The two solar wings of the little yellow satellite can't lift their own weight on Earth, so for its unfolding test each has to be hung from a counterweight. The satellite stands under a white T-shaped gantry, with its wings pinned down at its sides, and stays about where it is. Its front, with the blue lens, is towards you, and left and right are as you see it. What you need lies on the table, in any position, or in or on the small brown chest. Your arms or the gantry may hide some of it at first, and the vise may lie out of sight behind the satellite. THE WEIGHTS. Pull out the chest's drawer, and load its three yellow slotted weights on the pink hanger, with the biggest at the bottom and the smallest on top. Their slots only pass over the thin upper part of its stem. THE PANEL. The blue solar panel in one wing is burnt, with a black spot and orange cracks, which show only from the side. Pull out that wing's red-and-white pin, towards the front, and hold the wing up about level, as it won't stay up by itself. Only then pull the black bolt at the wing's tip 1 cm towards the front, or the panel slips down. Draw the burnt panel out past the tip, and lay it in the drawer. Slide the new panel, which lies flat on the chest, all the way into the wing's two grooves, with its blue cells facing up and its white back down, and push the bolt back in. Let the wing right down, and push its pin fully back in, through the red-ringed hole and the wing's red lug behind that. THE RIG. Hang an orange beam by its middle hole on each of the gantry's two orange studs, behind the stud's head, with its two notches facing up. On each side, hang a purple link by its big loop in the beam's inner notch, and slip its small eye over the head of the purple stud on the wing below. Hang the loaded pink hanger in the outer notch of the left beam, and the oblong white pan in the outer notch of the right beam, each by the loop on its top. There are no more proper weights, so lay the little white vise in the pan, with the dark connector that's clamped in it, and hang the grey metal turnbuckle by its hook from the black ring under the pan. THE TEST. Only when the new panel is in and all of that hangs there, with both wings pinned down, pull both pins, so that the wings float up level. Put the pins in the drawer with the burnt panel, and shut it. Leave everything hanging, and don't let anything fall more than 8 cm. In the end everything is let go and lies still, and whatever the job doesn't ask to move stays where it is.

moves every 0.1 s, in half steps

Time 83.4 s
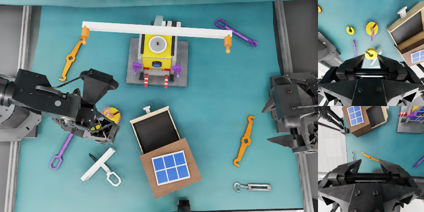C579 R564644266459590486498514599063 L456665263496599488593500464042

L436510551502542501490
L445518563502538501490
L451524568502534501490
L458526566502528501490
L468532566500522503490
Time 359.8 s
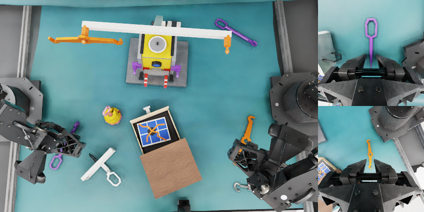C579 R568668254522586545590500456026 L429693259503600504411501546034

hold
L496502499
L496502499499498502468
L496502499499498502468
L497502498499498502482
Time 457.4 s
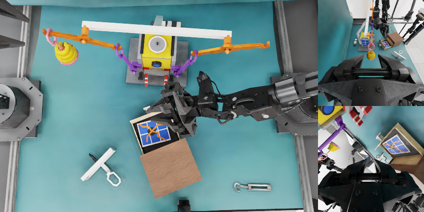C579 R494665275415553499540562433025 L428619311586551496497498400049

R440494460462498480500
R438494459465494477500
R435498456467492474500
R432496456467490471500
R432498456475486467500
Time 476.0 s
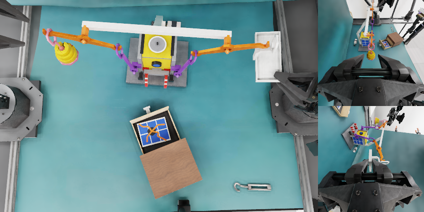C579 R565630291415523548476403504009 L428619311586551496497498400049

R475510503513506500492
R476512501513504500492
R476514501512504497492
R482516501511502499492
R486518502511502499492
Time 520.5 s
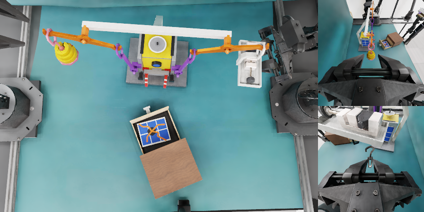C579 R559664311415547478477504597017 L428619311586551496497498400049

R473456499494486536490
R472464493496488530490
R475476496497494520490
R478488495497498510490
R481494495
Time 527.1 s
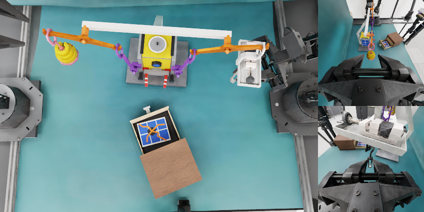C579 R555663303410534472470500596017 L428619311586551496497498400049

R501502496
R501502496
R501502496
R501504496
R502504497
R502504497
R501504496
R501502496
R501502496
R502502497
R502502497
hold
R502504494
R501502496
R502502494
R502502497
R502502497
R502502494
R501502496
R501502496500500500520
R501504496500500500520
R516498502500500500515
R528492510
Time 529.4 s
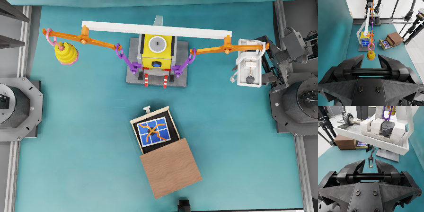C579 R556663303410534472470500595035 L428619311586551496497498400049

R540488514
R540486514
R531486506492496488500
R521488499482492478500
R517488495480490471500
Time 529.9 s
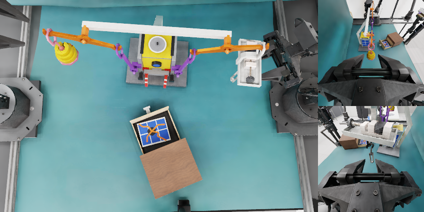C579 R562660305412537470470508595035 L428619311586551496497498400049

R515490494479490468500
R516486492480492464500
R519486492481492462500
R521482493484494462500
R522482492484496462500
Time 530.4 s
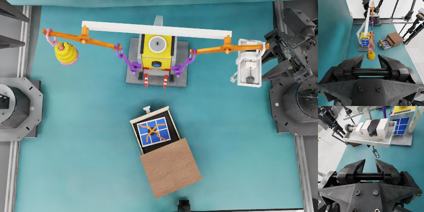C579 R567658302427554457474537589035 L428619311586551496497498400049

R520478491488498460500
R519476492491498460500
R517470491494500459500
R517466491495502458500
R514458488498504460500
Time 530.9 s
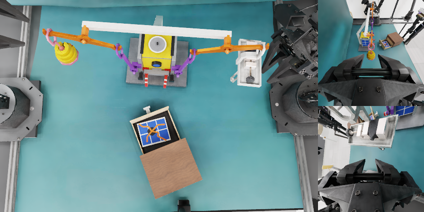C579 R571653300445568452490552585035 L428619311586551496497498400049

R513454487501504460500
R507446485504506460500
R503442480505508461500
R498438473507510462500
R494438469509512463500
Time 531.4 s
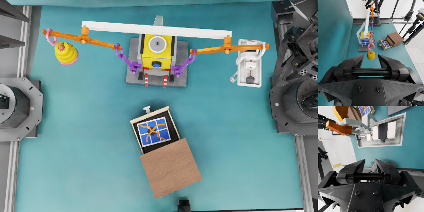C579 R573642294469583454519553583035 L428619311586551496497498400049

R487440462512512466500
R482444458512514466500
R476452456512516469500
R470458454512518472500
R464468456516520474500
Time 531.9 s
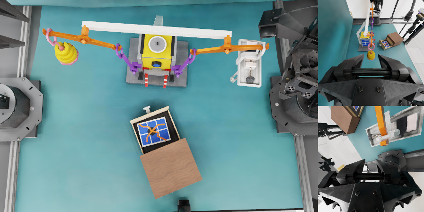C579 R569633284489592462545538580035 L428619311586551496497498400049

R461476456517522475500
R454488461520526478500
R448496466522528482500
R443506475525528484500
R438510481527528488500
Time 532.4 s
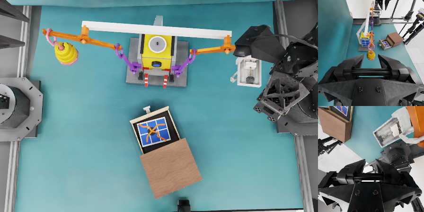C579 R562633276501597476567517573035 L428619311586551496497498400049

R435514489529528492500
R431518494531530494500
R430520501532528498500
R428522507533528501500
R426522510535528505500
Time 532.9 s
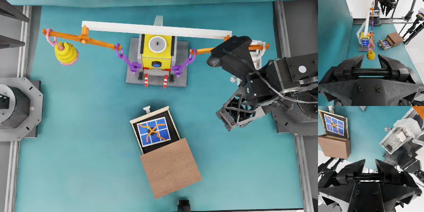C579 R550639275508600497583495556035 L428619311586551496497498400049

R425524514536528506500
R424524519537528509500
R424524521535528510500
R424526524536526513500
R426526526537524514500
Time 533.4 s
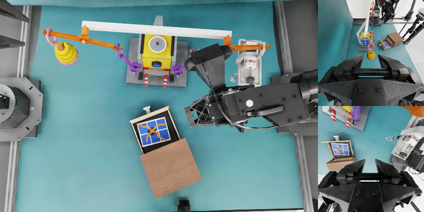C579 R536647279510597521594484531035 L428619311586551496497498400049

R425526530539522515500
R424526531539522518500
R423526533539520521500
R423526533539518521500
R445510520526510516500
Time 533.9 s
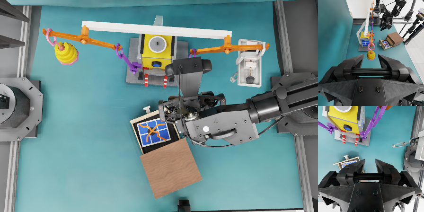C579 R521657286509588547599486507035 L428619311586551496497498400049

R446510523526508518500
R440512524529510521500
R448508520526506518500
R452504518522504517500
R454502517521502519500
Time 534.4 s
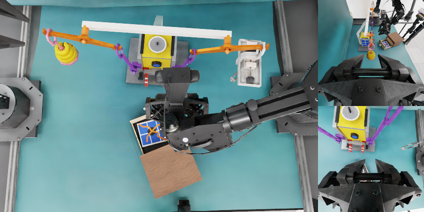C579 R514663290507580560600492499035 L428619311586551496497498400049

R455502515519502518500
R460496512518502516500
R468490508513500513500
R471486505510498513500
R473486504510498513500
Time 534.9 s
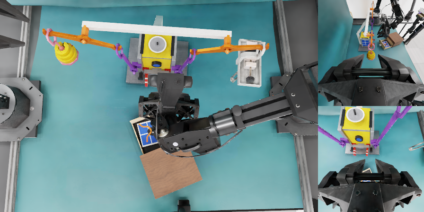C579 R508667293505573568600498494035 L428619311586551496497498400049

R475488506510500513500
R473488504508498512500
R473486504508498512500
R475484503508498512500
R480482502507498511500
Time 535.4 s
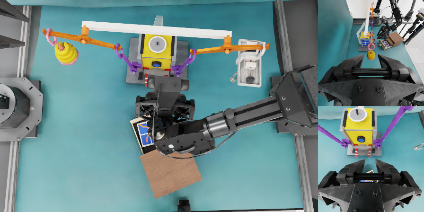C579 R506670294504570572600501493035 L428619311586551496497498400049

R483478499505496509500
R486476499504496508500
R486476499503496510500
R486476499503496510500
R486476499503496510500
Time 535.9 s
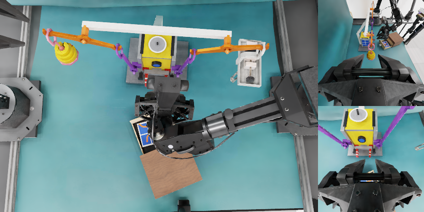C579 R506670295504569572600502493035 L428619311586551496497498400049

R487476497502496507500
R488476498502496507500
R488476498502496507500
R487476497502496507500
R488476498502496507500
R488478498502498507500
R488476498502496507500
R487476497502496507500
R486476499502496507500
R487476497502496507500
R487478497501496508500
R488476498501496508500
R488476498502496507500
R488476498502496507500
R488476498502496507500
R487476497502496507500
R490476497502496507500
R488476498502496507500
R487478497502496507500
R490492515502498507491
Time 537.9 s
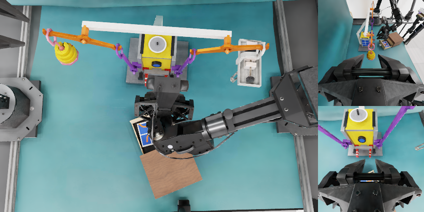C579 R505670295504569572600502493034 L428619311586551496497498400049

R491506531503500505491
R492506532505500504494
R494508536
R493508535
R493508528503500502500
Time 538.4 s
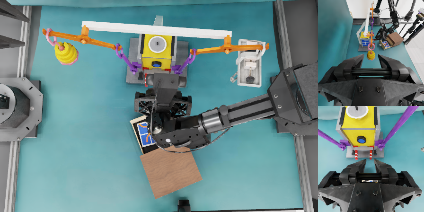C579 R505675299504569572600502493027 L428619311586551496497498400049

R493504528
R494500523
R495496519
R495494519
R495494519503498505500
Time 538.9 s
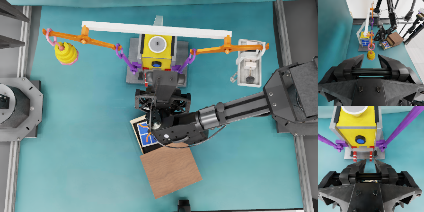C579 R505678301505569572600501492027 L428619311586551496497498400049

R496494518
R495494519
R495496522
R495492519
R495490516
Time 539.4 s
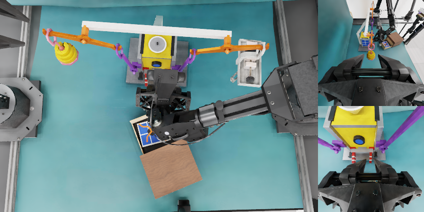C579 R505680303505569572600501492027 L428619311586551496497498400049

R494486513
R494484511
R494484511
R494484511
R494486511
R494484511
R494482511
R494484511
R495486509
R495484506
R495484506
